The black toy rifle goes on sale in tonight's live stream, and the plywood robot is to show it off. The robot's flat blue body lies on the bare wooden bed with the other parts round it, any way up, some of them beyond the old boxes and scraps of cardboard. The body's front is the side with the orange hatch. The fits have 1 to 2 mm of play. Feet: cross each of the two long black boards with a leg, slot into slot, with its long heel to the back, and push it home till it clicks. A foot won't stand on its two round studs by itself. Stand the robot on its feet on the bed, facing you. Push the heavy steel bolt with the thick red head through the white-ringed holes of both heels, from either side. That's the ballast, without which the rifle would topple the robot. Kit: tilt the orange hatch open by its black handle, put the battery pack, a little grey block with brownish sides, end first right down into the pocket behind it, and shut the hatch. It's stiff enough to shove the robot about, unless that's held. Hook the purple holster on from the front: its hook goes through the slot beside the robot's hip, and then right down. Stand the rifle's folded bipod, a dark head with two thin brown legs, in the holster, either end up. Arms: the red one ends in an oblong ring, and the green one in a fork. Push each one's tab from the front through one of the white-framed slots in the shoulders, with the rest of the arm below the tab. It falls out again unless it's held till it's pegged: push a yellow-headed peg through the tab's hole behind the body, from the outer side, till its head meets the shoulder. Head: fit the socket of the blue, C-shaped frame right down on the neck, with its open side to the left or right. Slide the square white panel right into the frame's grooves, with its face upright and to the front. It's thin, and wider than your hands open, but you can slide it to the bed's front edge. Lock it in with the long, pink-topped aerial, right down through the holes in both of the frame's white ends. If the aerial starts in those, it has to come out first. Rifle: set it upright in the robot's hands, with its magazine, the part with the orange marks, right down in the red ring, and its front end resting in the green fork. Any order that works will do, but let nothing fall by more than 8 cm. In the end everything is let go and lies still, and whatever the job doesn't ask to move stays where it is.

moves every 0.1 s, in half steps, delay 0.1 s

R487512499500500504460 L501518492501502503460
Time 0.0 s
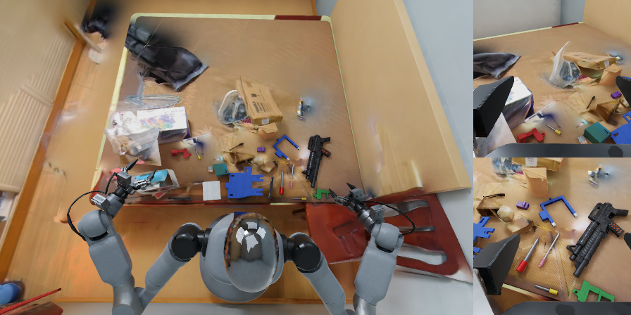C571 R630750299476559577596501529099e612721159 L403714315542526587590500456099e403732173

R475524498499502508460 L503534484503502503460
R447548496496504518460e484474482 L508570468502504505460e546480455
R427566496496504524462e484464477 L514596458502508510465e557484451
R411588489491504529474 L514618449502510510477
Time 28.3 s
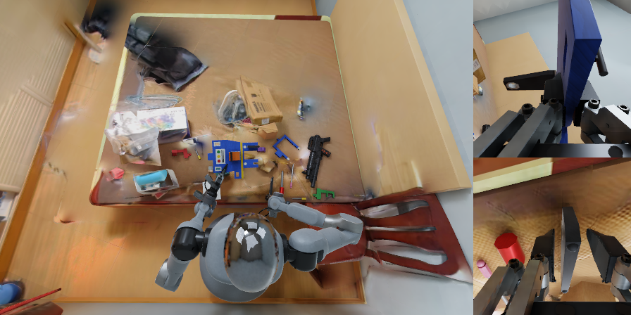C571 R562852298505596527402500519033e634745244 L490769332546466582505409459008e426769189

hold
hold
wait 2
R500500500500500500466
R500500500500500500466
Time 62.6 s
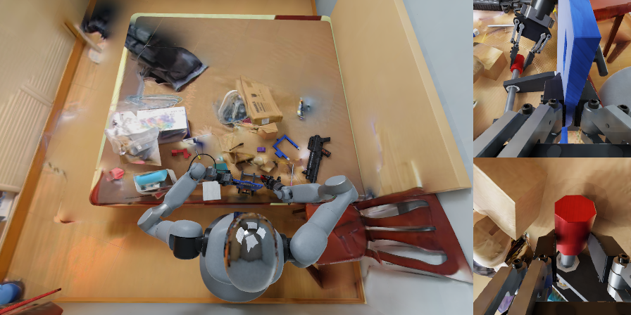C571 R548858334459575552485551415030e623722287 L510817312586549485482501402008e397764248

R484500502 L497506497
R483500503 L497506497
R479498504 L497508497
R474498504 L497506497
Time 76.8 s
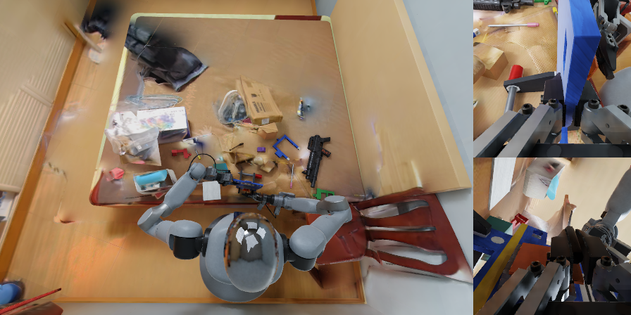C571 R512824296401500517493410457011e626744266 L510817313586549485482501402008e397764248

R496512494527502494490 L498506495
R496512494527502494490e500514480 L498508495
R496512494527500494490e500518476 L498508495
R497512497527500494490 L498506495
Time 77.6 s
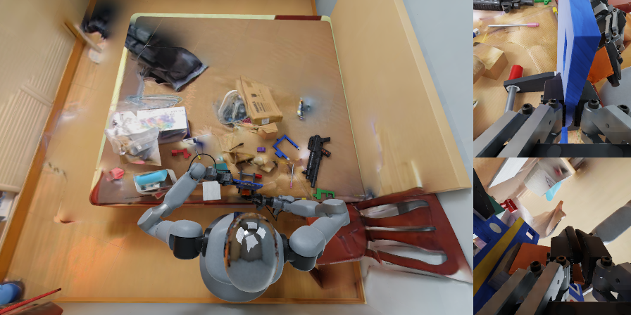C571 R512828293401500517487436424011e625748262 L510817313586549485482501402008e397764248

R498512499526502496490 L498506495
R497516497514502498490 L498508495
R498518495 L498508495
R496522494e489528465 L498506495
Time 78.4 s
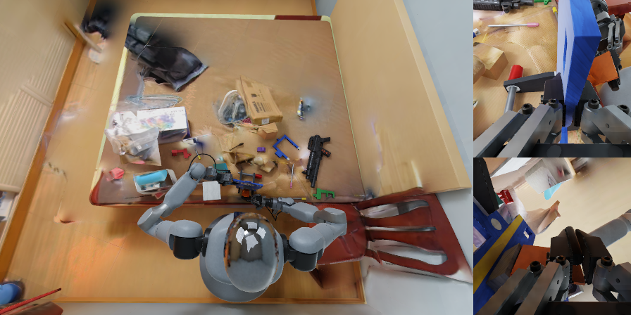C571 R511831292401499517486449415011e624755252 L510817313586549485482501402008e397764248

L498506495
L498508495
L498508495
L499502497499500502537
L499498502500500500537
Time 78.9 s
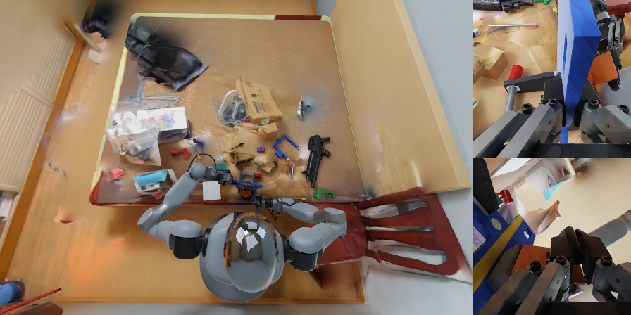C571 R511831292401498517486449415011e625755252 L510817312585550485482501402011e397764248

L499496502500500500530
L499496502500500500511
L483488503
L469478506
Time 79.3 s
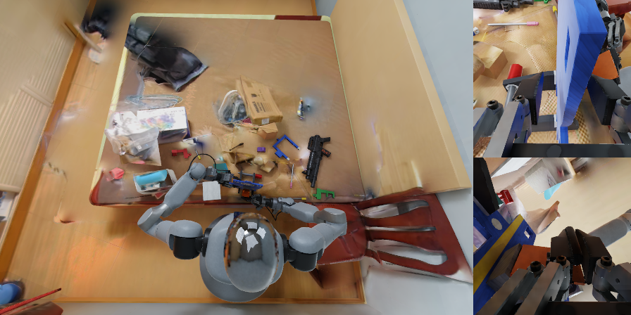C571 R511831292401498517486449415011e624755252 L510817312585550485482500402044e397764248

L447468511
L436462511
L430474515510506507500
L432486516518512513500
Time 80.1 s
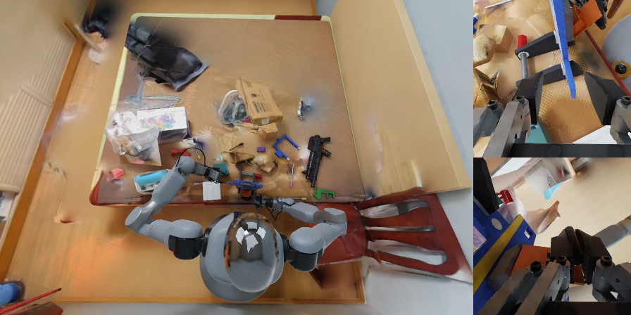C571 R511831292401498517486449415010e624755252 L487815318572568486464520409044e387753250

L460534515543532530500e485474515
L461534518543532530500e483474508
L459538514543532532500
L465534515543534530500
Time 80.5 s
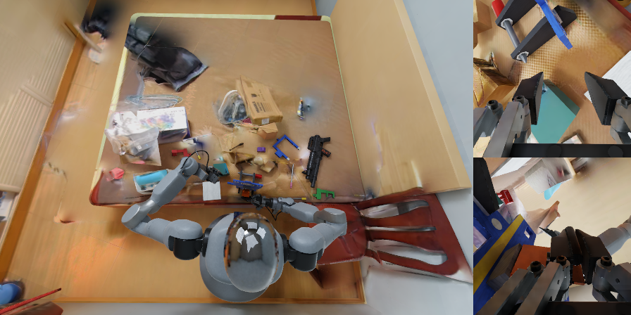C571 R511831292401498517486449415010e624755252 L477824322551586497438534430044e385749251

L462536512543534532500
L464538508541532531500
L465538509542532529500
L463538510542532529500
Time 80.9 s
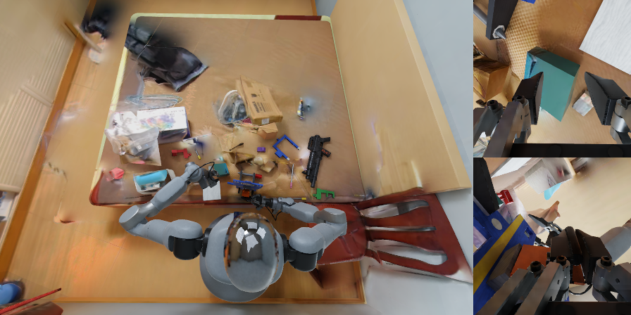C571 R511831292401498517486449415010e624755252 L468832327531594517416535459044e383747249

L464538508541532531500
L464540508541532531500e496500470
L464540508539532530500e496500470
L462542507539530530500
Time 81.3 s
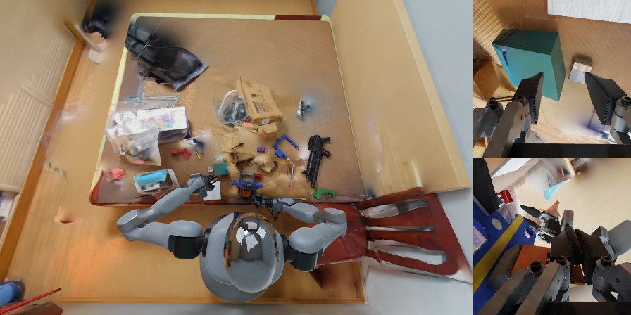C571 R511831292401498517486449415010e624755252 L460839332516589542403521491044e381745244

L464538506534524526500
L467536501527520523500
L474524504519514517500
L479518502512510512500
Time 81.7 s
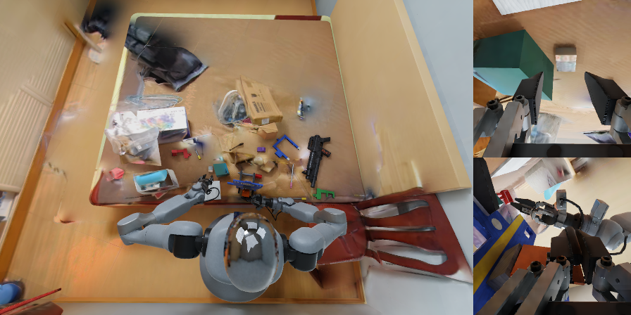C571 R511831292401498517486449415010e624755252 L454846334510579561401503512044e381745240

L489508504506504505500
L494506499
hold
hold
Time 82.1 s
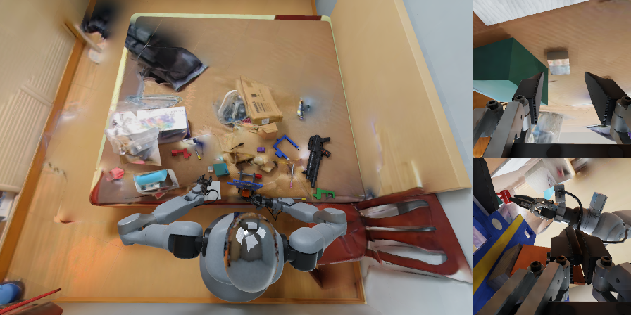C571 R511831292401498517486449415010e624755252 L452848334509577563401499515044e381745240

hold
L501510512
L504522519
L502532529502500501500
L501540533
L499538532
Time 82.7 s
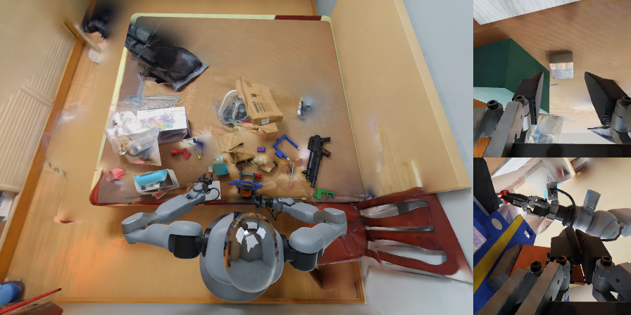C571 R511831292401498517486449415010e624755252 L454852338509576564401500515044e384750242

L498534530
L498528523
L498524519
L497514512
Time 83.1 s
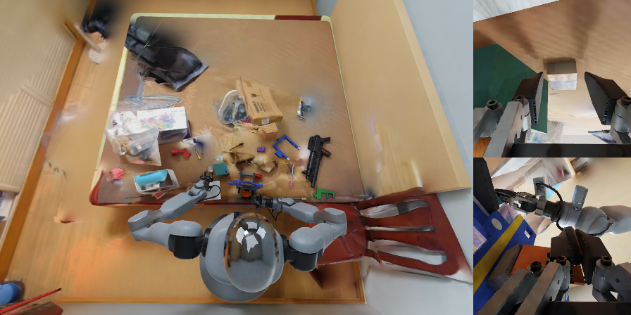C571 R511831292401498517486449415010e624755252 L454859343509576564401500514044e388755244

L498504505
hold
hold
hold
L500500500502500501460
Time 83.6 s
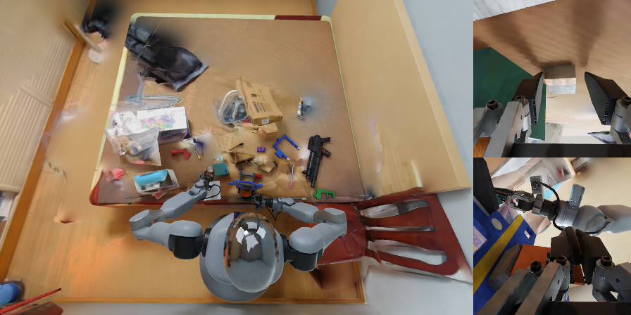C571 R511831292401498517486449415010e624755252 L454860344509577564401499514044e389756245

L500500500502500501460
L500500500500500500468
L498500499500500500471
L498500499500500500471
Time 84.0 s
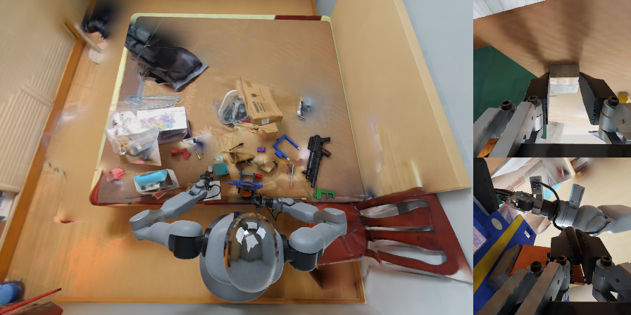C571 R511831292401498517486449415010e624755252 L454860344509576564401499515030e388755244

L498500499500500500471
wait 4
L497484492
L497468483
L503446464495502498490
L513432447489504495490
L527426420478508490490
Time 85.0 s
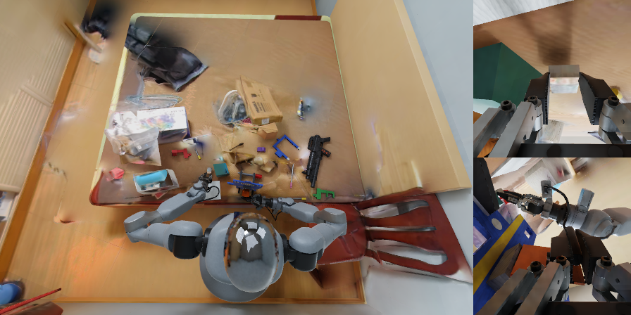C571 R511831292401498517486449415010e624755252 L453853338509578561401500515030e384749243

L544428397467510485490
L557424396464510486490
L570422402464510486490
L586422416466510487490
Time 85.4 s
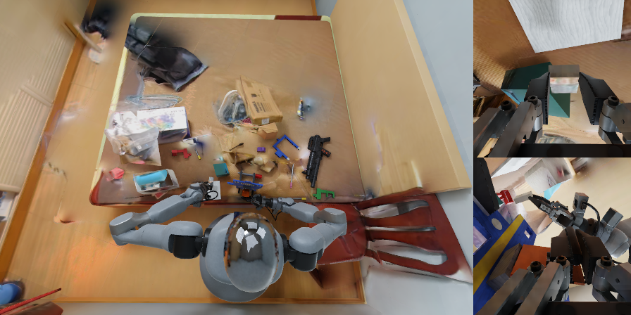C571 R511831292401498517486449415010e624755252 L460840317519590539403512519030e377737241

L591422429470510489490
L604422439473508492490
L606424444476506496490
L614430456480506500490
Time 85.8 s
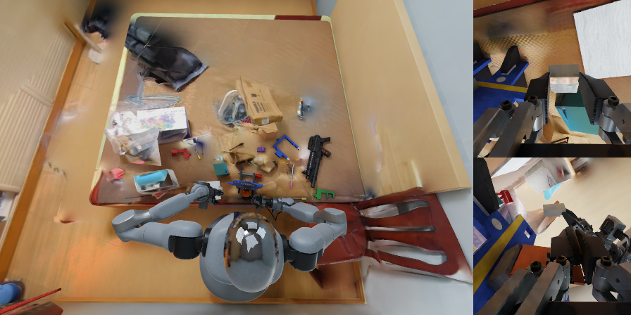C571 R511831292401498517486449415010e624755252 L478826300525596515404522518030e381742247

L613440463483508508490
L603454476489506510490
L586466490494506513490e572472683
L571478499497506516490e572422703
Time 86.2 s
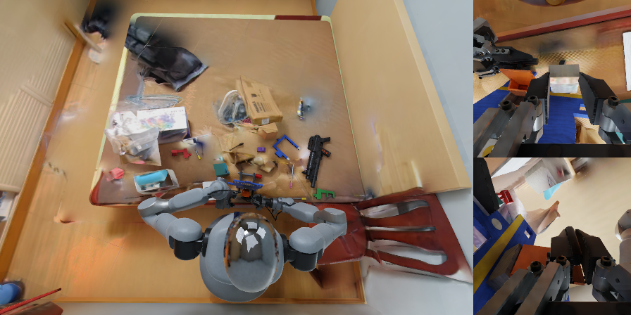C571 R511831292401498517486449415010e624755252 L500815292521598502404520519030e398756267

L564482504498506519490
L561494505498506519490
L558506508500504520490e613438614
L531522509501502512490e568452568
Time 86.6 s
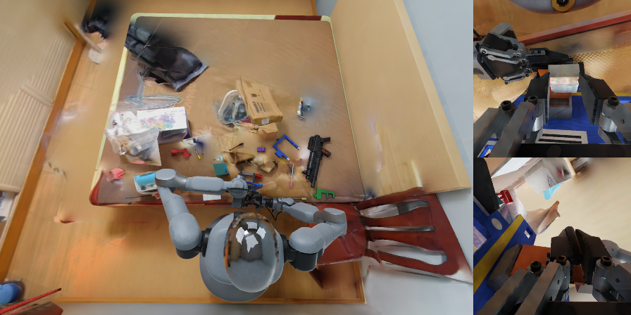C571 R511831292401498517486449415010e624755252 L514813290509600498403509522030e415744299

L509532510
L493524506
L497506501e504492506
Le503490508
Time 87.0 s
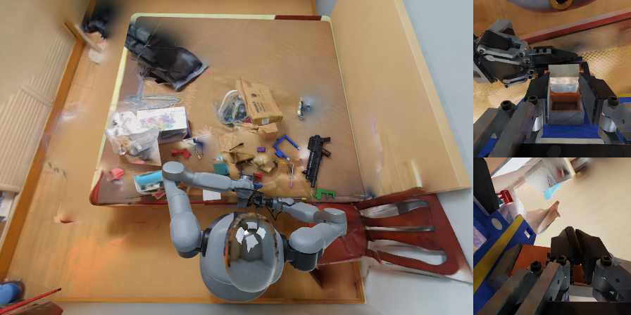C571 R511831292401498517486449415010e624755252 L517817291506600499403506522030e422739306

hold
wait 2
L504502502
L504504500502498501490
L504504502e514466524
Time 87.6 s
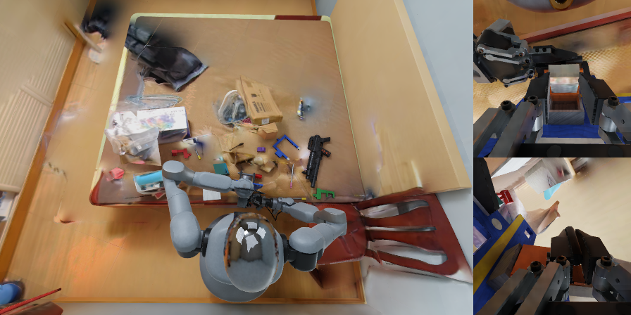C571 R511831292401498517486449415010e624755252 L517817291505600499403505522030e423737307

L500504500e514452528
L497502507
L497504501
L500504500e513462519
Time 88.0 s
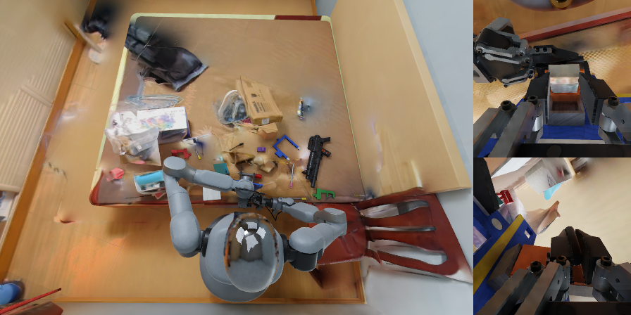C571 R511831292401498517486449415010e624755252 L517818291505600500402505522030e425731311

L500504500e517450525
L498506505
L499510502
L500512500e512478512
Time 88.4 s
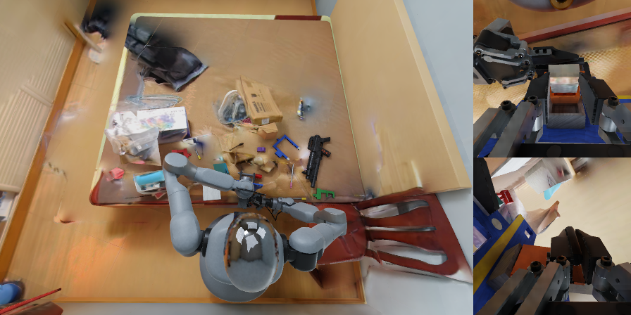C571 R511831292401498517486449415010e624755252 L517819291505600500402505521030e426726313

L500508500e515470515
L498506505
L499508506
L500508509
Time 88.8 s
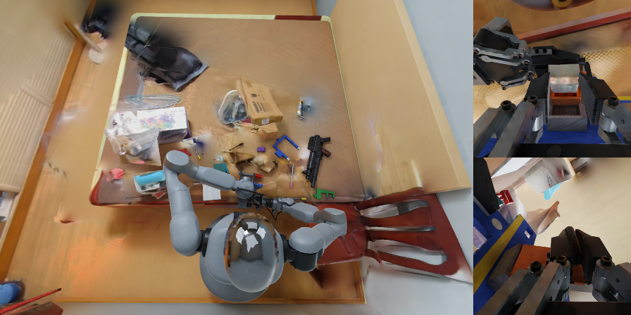C571 R511831292401498517486449415010e624755252 L517820292505600500402505521030e428722315

L501508507e511480509
L501508507e513476510
L500500500
hold
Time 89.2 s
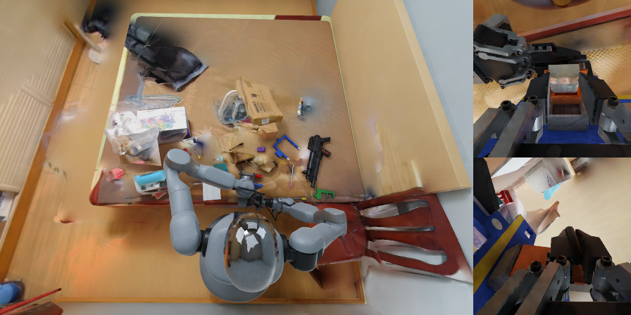C571 R511831292401498517486449415010e624755252 L518821293505600500403505522030e430719316

hold
hold
L497500497
L494498495
L494498495
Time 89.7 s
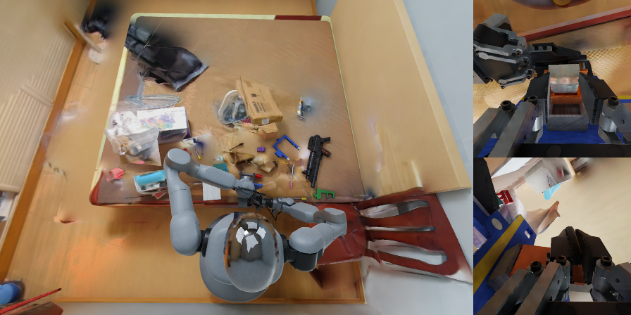C571 R511831292401498517486449415010e624755252 L518821292505600500402505521030e430719316

L497500497
Le505486504
L497504501e505484504
L498504504
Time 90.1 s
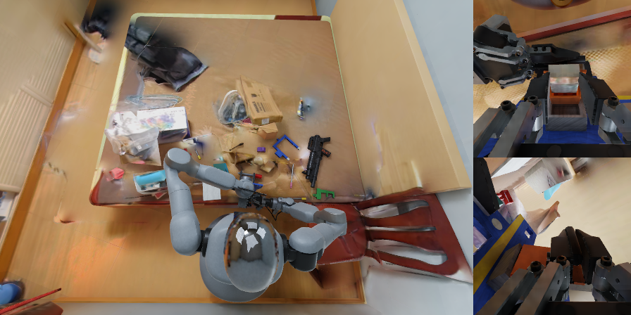C571 R511831292401498517486449415010e624755252 L517821292505600500402505521030e430718317

L499506506
L499508506
L499508506
L501508507
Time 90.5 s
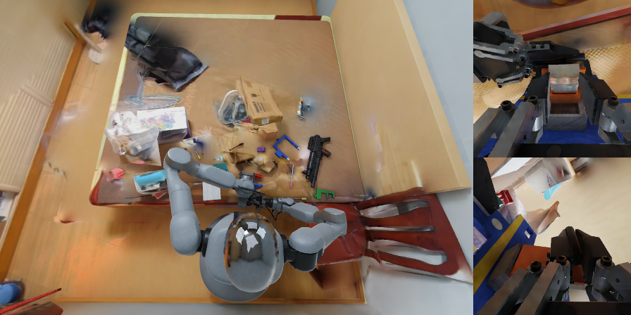C571 R511831292401498517486449415010e624755252 L517822294505600500402505521030e430717317

L501508507
L501508507
L501508507
L503508508
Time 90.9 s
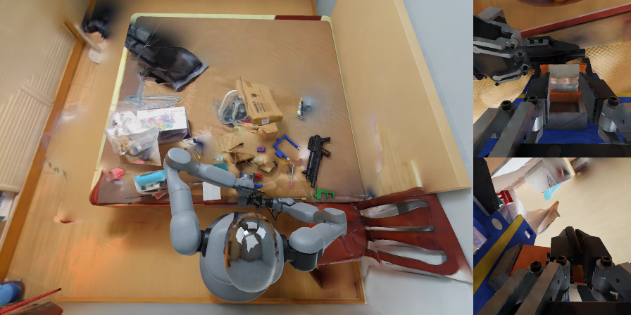C571 R511831292401498517486449415010e624755252 L517823295505600500402505521030e430717317

L503510508
L501510507
L501508507
L501508507
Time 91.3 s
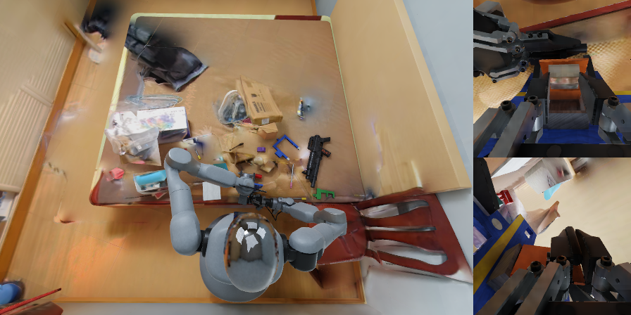C571 R511831292401498517486449415010e624755252 L518824297505600500402505521030e431718317

L501508507
L501508507
L501508507
L500500500
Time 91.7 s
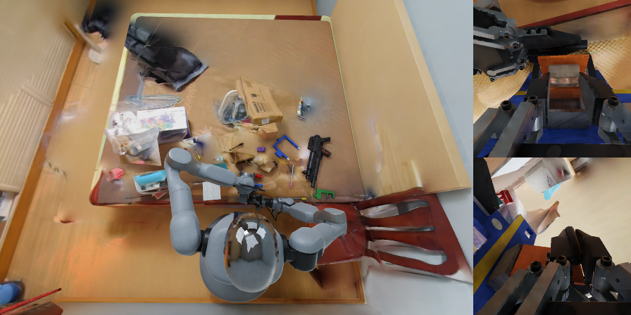C571 R511831292401498517486449415010e624755252 L518825298505600500403505522030e431718317

hold
hold
hold
L500500500500500500514
